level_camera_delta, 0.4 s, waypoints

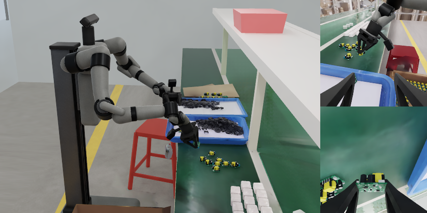R 169 769 1596, 46 87 18, 21 -31 93, 34. L 77 665 1859, 14 5 -99, -99 -1 -14, 51. Camera 827, 0 34 94, 100 0 0

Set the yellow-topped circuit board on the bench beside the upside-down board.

R502532502468507502486 L500501500500500500501
